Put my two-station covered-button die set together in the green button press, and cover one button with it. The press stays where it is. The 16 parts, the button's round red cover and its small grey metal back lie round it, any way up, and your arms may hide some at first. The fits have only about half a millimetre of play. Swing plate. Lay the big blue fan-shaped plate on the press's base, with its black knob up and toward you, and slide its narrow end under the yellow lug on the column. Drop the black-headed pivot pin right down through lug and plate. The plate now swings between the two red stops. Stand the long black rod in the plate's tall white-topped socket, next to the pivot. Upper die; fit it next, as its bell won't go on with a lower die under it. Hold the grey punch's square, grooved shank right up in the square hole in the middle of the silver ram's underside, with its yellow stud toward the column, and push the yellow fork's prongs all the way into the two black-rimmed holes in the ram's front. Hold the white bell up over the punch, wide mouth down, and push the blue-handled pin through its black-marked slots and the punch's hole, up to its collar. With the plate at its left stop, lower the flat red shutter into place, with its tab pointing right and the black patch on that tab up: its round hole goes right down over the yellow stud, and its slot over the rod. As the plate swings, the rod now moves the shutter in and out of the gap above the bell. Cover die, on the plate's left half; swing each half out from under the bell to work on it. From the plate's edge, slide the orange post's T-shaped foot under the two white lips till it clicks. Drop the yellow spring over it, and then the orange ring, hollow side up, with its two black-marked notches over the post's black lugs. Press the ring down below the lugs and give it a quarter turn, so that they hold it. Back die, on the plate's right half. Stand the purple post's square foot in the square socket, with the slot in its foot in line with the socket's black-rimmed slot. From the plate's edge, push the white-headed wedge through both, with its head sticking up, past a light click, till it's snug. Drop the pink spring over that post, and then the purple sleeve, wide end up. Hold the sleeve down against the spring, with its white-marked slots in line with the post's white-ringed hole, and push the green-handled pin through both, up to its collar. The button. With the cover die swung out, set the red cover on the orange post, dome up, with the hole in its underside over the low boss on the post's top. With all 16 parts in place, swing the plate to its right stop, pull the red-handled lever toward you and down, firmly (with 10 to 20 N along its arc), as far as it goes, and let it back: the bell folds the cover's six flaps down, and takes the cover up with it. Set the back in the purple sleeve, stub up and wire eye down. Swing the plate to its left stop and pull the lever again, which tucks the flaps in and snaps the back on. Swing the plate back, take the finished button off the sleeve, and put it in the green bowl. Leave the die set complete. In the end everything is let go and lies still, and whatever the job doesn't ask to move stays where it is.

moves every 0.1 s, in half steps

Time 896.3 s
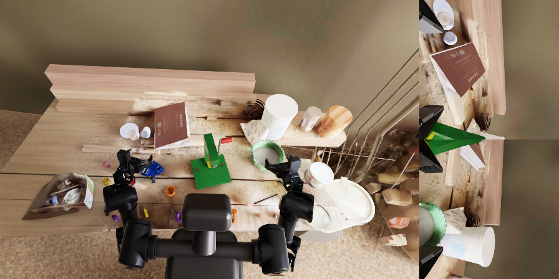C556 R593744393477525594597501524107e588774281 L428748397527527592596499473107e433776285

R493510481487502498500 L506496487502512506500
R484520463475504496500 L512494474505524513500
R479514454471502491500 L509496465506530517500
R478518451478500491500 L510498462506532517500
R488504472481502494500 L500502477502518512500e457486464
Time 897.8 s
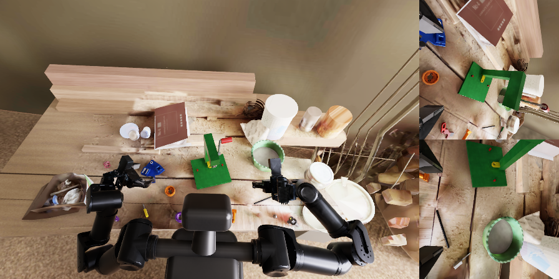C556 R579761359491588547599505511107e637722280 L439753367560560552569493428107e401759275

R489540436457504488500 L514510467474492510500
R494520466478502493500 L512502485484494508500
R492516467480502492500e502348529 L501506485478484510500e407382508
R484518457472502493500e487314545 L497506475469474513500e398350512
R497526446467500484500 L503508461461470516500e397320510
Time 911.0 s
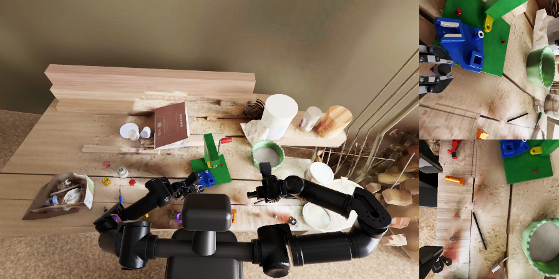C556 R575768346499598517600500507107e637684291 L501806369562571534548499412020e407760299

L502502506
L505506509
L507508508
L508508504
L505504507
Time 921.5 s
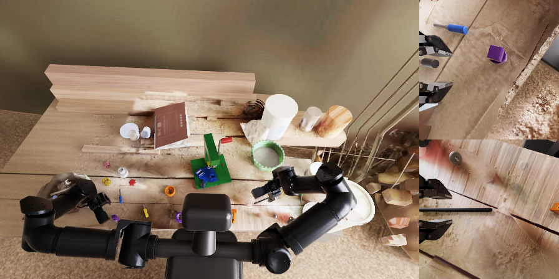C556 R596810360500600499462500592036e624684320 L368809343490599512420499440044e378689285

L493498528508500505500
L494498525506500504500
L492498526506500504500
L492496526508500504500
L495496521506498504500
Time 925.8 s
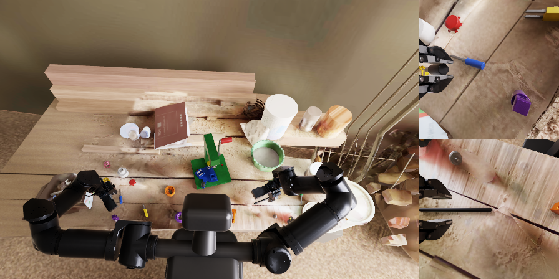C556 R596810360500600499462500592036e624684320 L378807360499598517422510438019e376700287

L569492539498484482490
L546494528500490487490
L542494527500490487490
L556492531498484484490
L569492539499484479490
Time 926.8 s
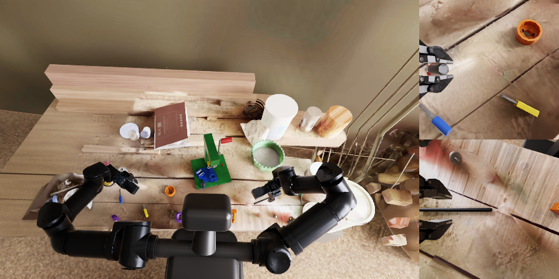C556 R596810360500600499462500592036e624684320 L406805373522597514444524421019e379719291

L546492528500490487490
L557490533496484484490
L572490535497484480490
L547492525500490487490
L547492525500490487490
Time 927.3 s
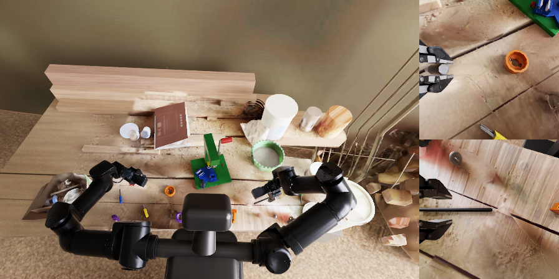C556 R596810360500600499462500592036e624684320 L418804379532594515457528414019e382727293

L558490530498486484490
L572490535497484480490e524552515
L547492523497490486490e518538508
L549492523499490485490
L555492529498486484490
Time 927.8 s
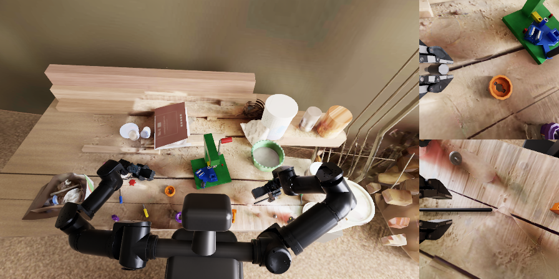C556 R596810360500600499462500592036e624684320 L431803386542589516472530409019e386735296

L574490535497484480490
L549492523497490486490
L549492523499490485490
L556492531496486484490
L572490535497484480490
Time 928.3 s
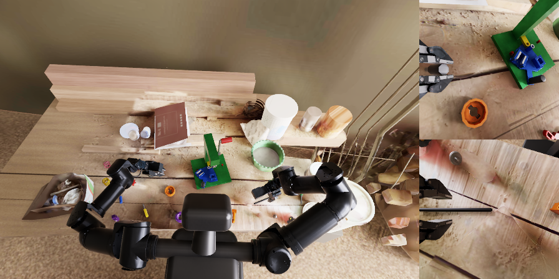C556 R596810360500600499462500592036e624684320 L445802392552583520488530405019e392743300

L549490523500490487490
L548492521498490488490
L558492530496486484490
L574490535497484480490
L546494522497490486490
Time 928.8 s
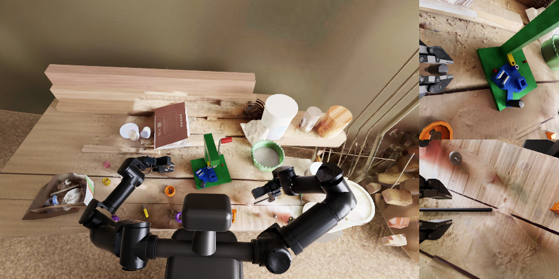C556 R596810360500600500462500592036e624684320 L459801399560576524503528404019e399750304

L548492521497490486490
L557492528496484484490
L573488531497484480490
L547490519500492487490
L545492518499490485490e536526506
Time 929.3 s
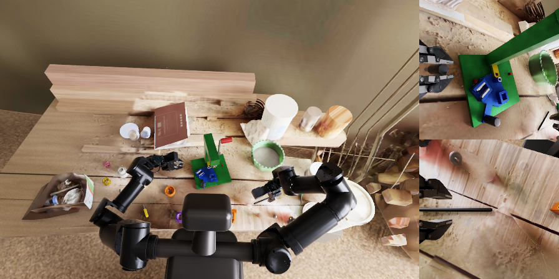C556 R596810360500600500462500592036e624684320 L471799404566569529517524404019e407756308

L557492522498484482490e547532506
L576492521494482479490
L576490517495482481490
L578488514497482480490
L576488511496484478490
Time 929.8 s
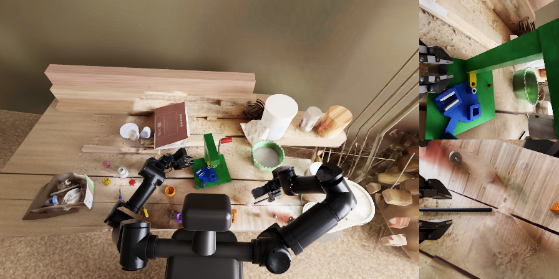C556 R596810360500600500462500592036e624684320 L489798409571559538536516408019e419763309

L574490505496484478490
L573490503495484481490
L568492499496486482490
L549492499497490486490
L538496499498492488490
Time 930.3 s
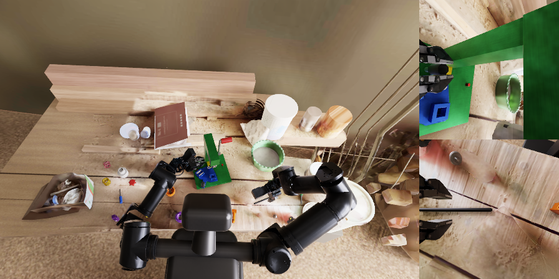C556 R596810360500600500462500592036e624684320 L504796409574550545548507413019e430769307

L532494501498492490490
L532496499497494492490
L525496499497494492490
L521494499500494494490
L516496498501496496490e496498501
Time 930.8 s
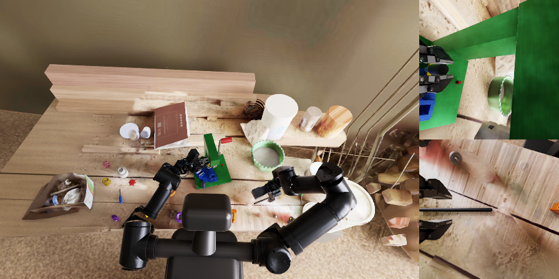C556 R596810360500600500462500592036e624684320 L511796409575545549554502416019e436771306

L515496499501498496490e489496506
L513498502499498498490
L515498501499498496490
L517496500501498496490
L509496501
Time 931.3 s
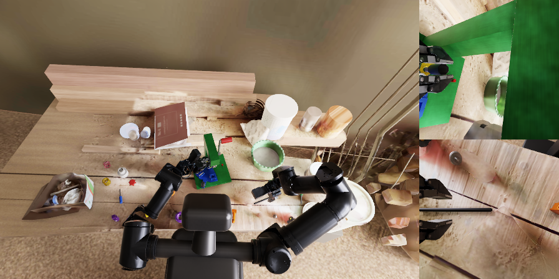C556 R596810360500600500462500592036e624684320 L513795409575544550555501417019e436771306

L504498499e493496505
Le491496505
hold
L503496501
L503496501
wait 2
L503502501
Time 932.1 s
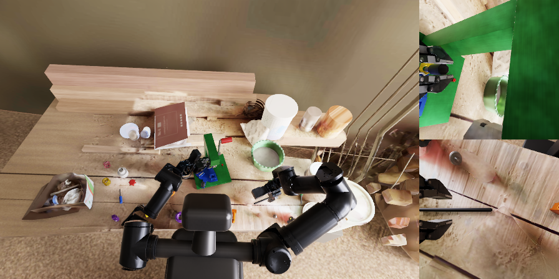C556 R596810360500600500462500592036e624684320 L513796409575544550555501417019e435770307

L503508501498500501490
L502512499
L502512499
L500514500e487494505
L500516500e486494507
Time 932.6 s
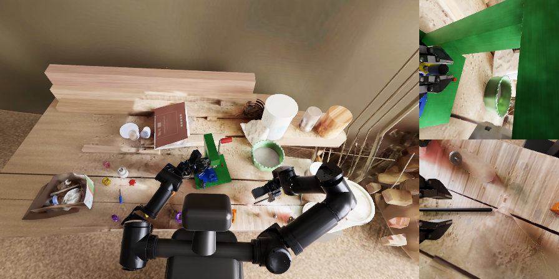C556 R596810360500600500462500592036e624684320 L514798409575544550556500417019e434770307

L497512499
L499512498
L499516498
L499518496496500501490
L499518496
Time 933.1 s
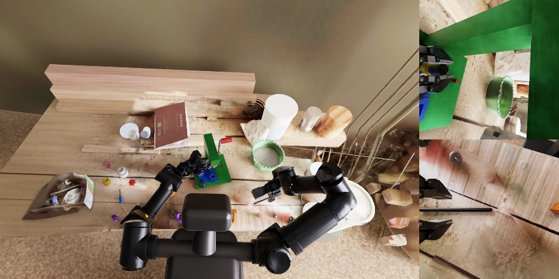C556 R596810360500600500462500592036e624684320 L514800410575544550556500417019e433770308

L499520496e491496505
L499520496e489494504
L499518496
L499520496
L499520496
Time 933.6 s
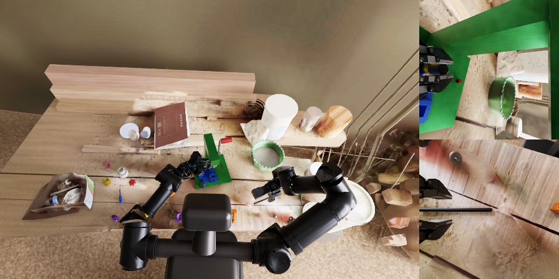C556 R596810360500600500462500592036e624684320 L514802410574544550556500417019e432769308

L498520494
L498520494
L498520494
L498516494
L498514494e492496503
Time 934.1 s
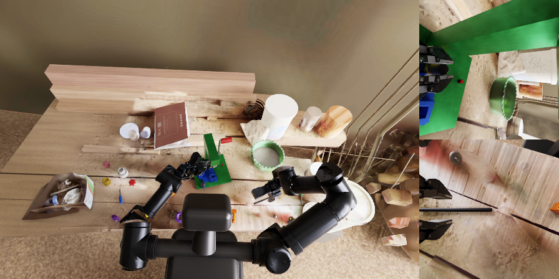C556 R596810360500600500462500592036e624684320 L513804410575544550556500417019e432769308

L498512494e491496503
L498512494
L498512494
L498512494
L498512494
L498512494
R500518500 L498512494497500503515
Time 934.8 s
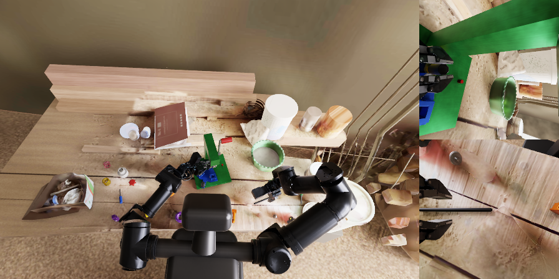C556 R596810361500600500462500592036e623685320 L513804409574544550556500417020e431769308

R500534500499500503500 L498512494497500503515
R501540496 L487498488498500501512
R501536497 L475488484
R497530499 L471484485
R497518499 L480488492
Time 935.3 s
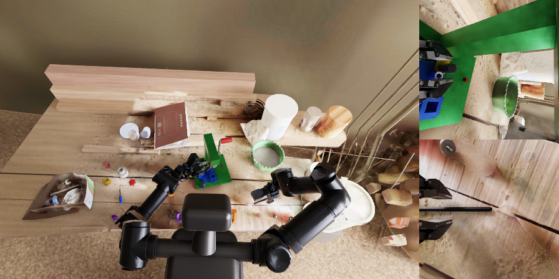C556 R596818361499600499462500592036e622690323 L510803406574546549556499417032e428768306

R499506496 L487488494502500499500
L487488494
L487488494
L489488493
L490490495501500497500
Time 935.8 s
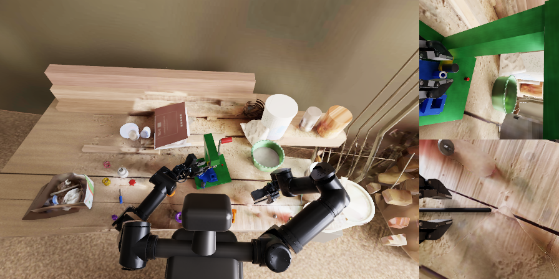C556 R596819360499600499462500592036e622690324 L507801405574545550556500417032e425768304

L488490496
L488490496
L490490497
R500500500500500500465 L496494499
R500500500500500500465
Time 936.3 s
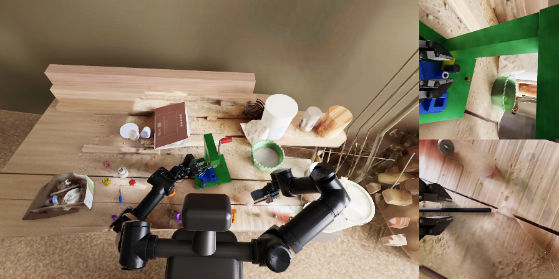C556 R596819360499600499462500592008e622690323 L505800404574545550556500417032e423768302

R500500500500500500476
R500500500500500500493
R500500500500500500493
R500500500500500500493
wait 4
R497478503501502502493 L482488479502490499500
R495454504 L463476458502480499500
R495448508501502504493 L461480452500480500500
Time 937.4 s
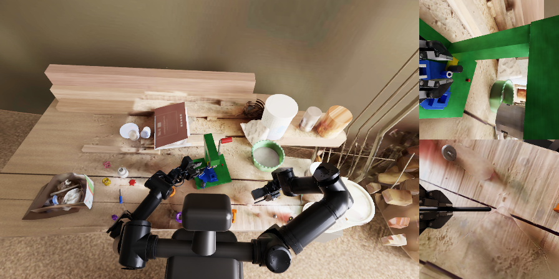C556 R595814360497600499463500593008e623688321 L501796399570544557563500422032e421769296

R478458523500504513493 L461480452500480500500
R463466533500506519493 L456476450500476500500
R458468543501508521493 L452474445500476500500
R474480529500506513493 L472484463500486500500
R474486529501506515493 L471486466500486500500
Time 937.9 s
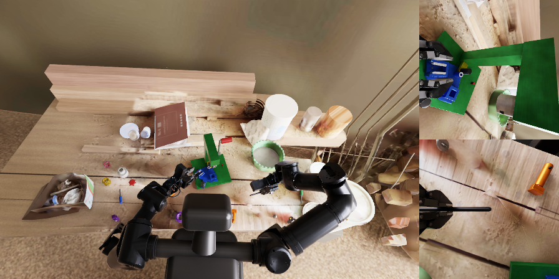C556 R587806367483599499467495594008e625686319 L492791389559543568575500434032e417770280

R462484529499506522493 L460478459502478499500
R455480540500508523493 L455472446502474499500
R473490525498506513493 L474486463499486498500
R469490526499506515493 L474486465499486498500
R455482533498508524493 L459478457500478500500e517496430
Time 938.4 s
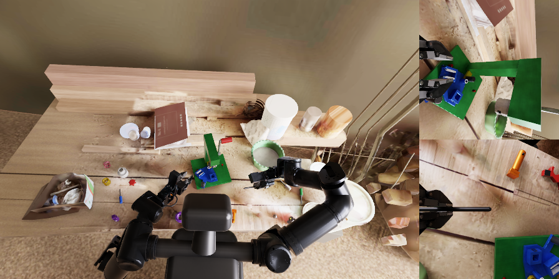C556 R577802374466594500474491596008e625690320 L483785379547542578586501448032e417769266

R457480539499508522493 L461478452500480500500e520494427
R457482539499508522493 L480490473500488500500
R447480541499508526493e493530515 L493500492
R455484535498506524493
R453486534498508524493
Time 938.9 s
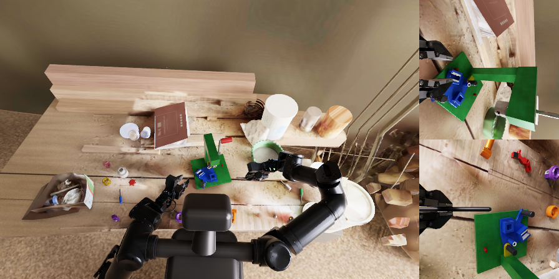C556 R565796384446584502484487598008e623695323 L479783375541542581589500454032e420768258

R448484538497510527493
R454486532497506522493
R453490530498508524493
R443486531498510529493
R457494522499506522493
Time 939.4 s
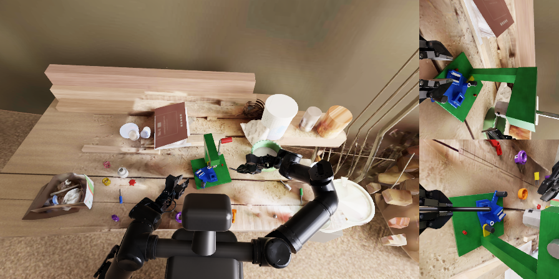C556 R553791392429570506494486599008e620701328 L479783375541542581589501455032e420768258

R454496519498508524493
R441490526496512531493
R459498515499506520493
R457502509499506520493
R444496516498510530493
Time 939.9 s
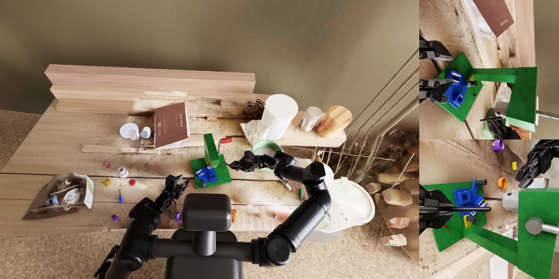C556 R541788397416552512505486599008e616709330 L479783375541542581589501455032e420768258

R431496514497512537493
R431502510496512536493
R431504508496512536493 Le491496505
R431502510496510536493 Le491496505
R458508502497506522493
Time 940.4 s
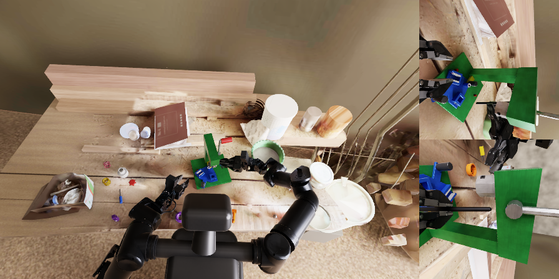C556 R525786401405525520518492598008e609723333 L479783375541542581589501455032e419768258

R462508501498506518493
R462500507497508522493
R457500505497506522493
R471506502498504513493
R477504502500504511493
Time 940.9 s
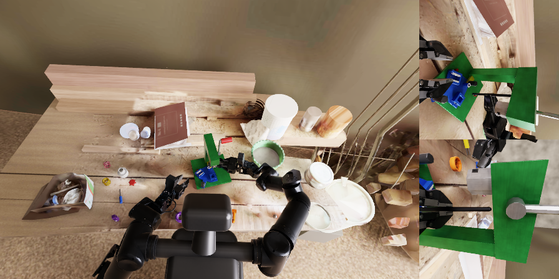C556 R517785403404510525525496597008e603732334 L479783375541542581589501455032e419768258

R481500505500504511493
R480500503498502511493
R484500502499502509493
R484502502498502507493
R486502503498504507493
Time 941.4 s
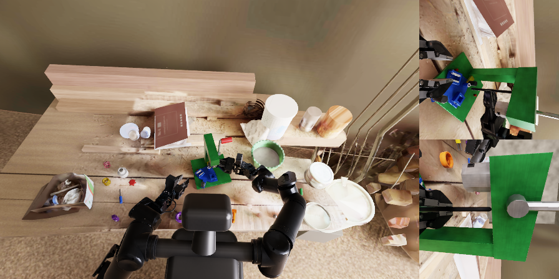C556 R513785404404503527527498596008e600735334 L479783375541542581589501455032e419768258

R486500503499502509493
R488500502500502506493
R492502501
R496500499
hold
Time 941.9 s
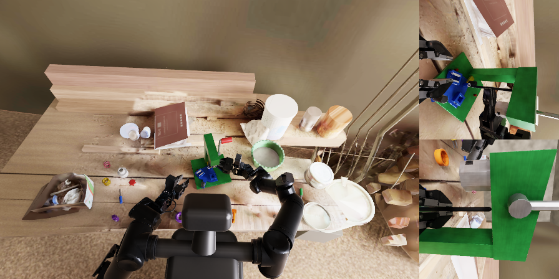C556 R511785404404500528528499596008e598737334 L479783375541542581589501455032e419768258

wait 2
R497498497499498503493
R497500497
R497504497499496503493
R499508498
R498510501
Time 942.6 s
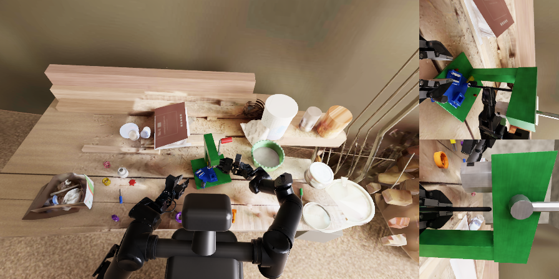C556 R511786403403499526526500597008e597739333 L479783375541542581589501455032e419768258

R500512500
R500512500
R501514502
R500516500
R502518499
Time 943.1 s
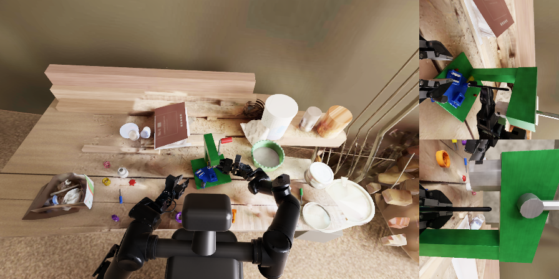C556 R511788404403498526526500597008e594741333 L479783375541542581589501455032e419768258

R501520497
R501516497
R501516497
R501518497
R501516497
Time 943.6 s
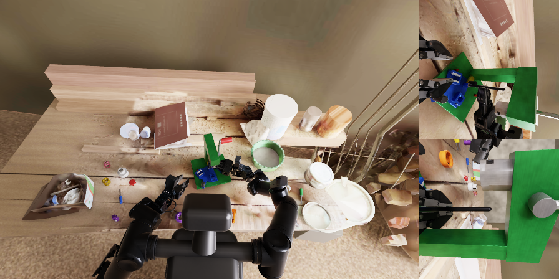C556 R511791404403498526526500597008e592744332 L479783375541542581589501455032e419768258

R501516497
R501516497
R501516497
R501516496
R501518496497500499493
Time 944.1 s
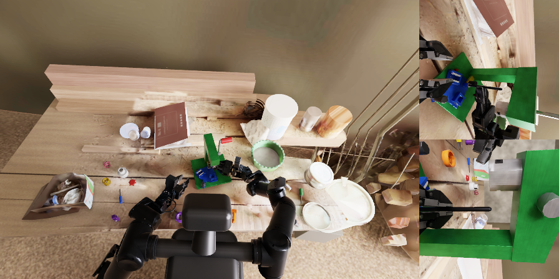C556 R511793404403498526526500597008e590746332 L479783375541542581589501455032e419768258

R501516496
R501512496
R501510496
R501510496
R501510496
R501510496
R501510496
R501510496
R501510496
R501510496497500497514 L480508480491490499505
R501510496497500497514 L460516459485478499505
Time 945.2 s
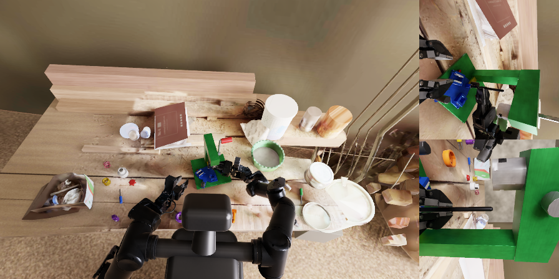C556 R511795403403499526526501597014e591746331 L477784372537545581591499459035e420768256

R530504489499500498512 L447518449480472499500
R559494487 L447520447480472499500
R556496490 L459510464487480500500
R551496483501500496526 L466512465487482500500
R556494473500498494526 L462512465487480500500
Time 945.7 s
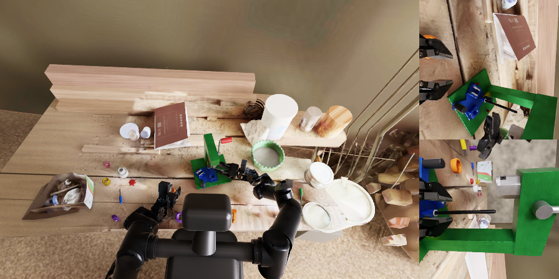C556 R522795399403502526526501597035e599743329 L466788362521556580597494478037e428766244

R572494476499500492518 L460514461487478498500e513486465
R570492475496500489505 L459514462485478499500e506486470
R568492471495498487500 L457514463485480501500
R570490470497498486500 L457512464487480500500
R549492482499500492500 L471510474492486501500
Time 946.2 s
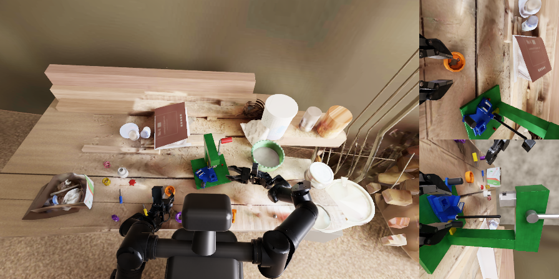C556 R538795391404512524525502597046e614734324 L457791353508565575600492496037e433764237

R548492480499500492500 L471510474490486502500e496488484
R556494471498498488500 L466512465487482500500e498488482
R572494470495500487500 L455514463486480503500
R549492482497502492500 L471510472490486502500
R546492481499500492500 L472508476492486501500e501490485
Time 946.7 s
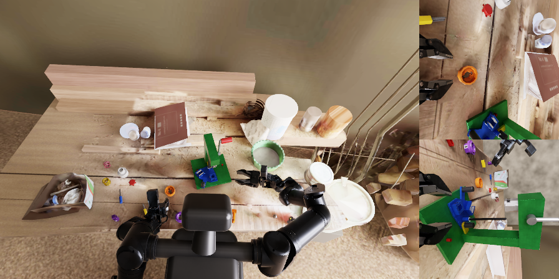C556 R550795384405521523524503597046e623726318 L450794346499572569599492510037e436762234

R554494472498498488500 L465512468489482500500e498486484
R570494470497500486500 L456516461485480501500
R548492480499500492500 L469510473490486502500
R546492481497500492500 L470508475492484501500e492490490
R554494472496498489500 L467512467487482500500e486484486
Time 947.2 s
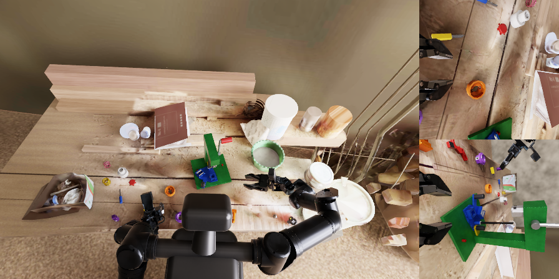C556 R563795377407531520523504597046e629720311 L443796338489578561597493525037e437760230

R569492468497500486500 L458518460484480502500
R547492483499500492500 L470510475490486502500
R547492483499500492500 L470512475492486501500e482482485
R556494473498498488500 L465516468489482500500e470476481
R569494468497500486500 L460522459484482502500
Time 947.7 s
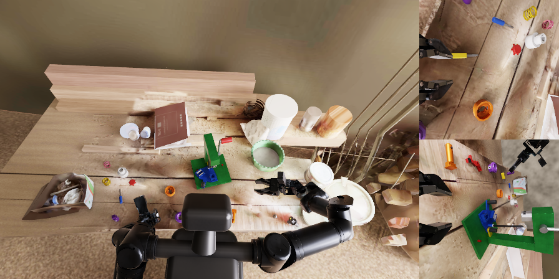C556 R577795369411541518522505597046e635714302 L435799331481584551592497539037e435757228

R546492481497502492500 L471514474490488502500
R544492482497500492500 L476524494494492502500e467486497
R554494472498498490500 L476540504496494499500e455486504
R568494469498500488500 L478552504494496500500
R546494479499502492500 L486534503496496501500
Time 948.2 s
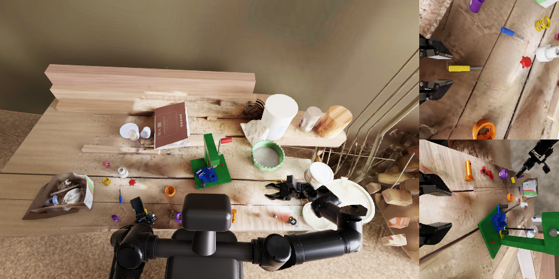C556 R590794362415550516522506597046e638711293 L429807330477586545589500546037e429755228

R544496480499500492500 L497512503e463488505
R553498470497498491500 Le454480502
R568500465496500489500 L500504494
R548498479500502494500 L501504496
R546500479500502494500
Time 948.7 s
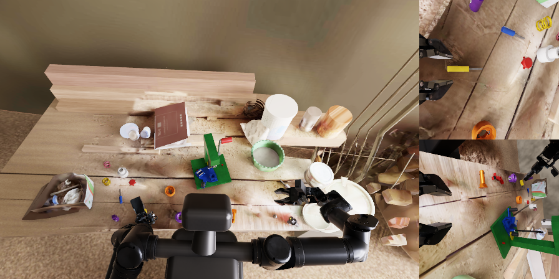C556 R602794355418556514521507598046e640709285 L429808330477586545589500546037e424753228

R552504468499500492500 Le475488503
R565504462498500490500 Le471486502
R544502474498500494500 L501502496
R542504476500502494500 L501502496
R551506465500500494500
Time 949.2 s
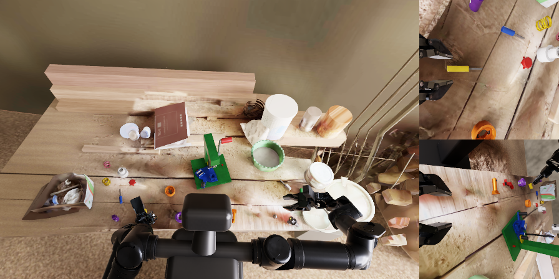C556 R614796347422561512521507598046e640709280 L429808330477586545589500546037e420751229

R563508456497500492500
R542508470
R542510470499500496500 Le486492503
R550512461498500494500 Le484492504
R561516450497500492500
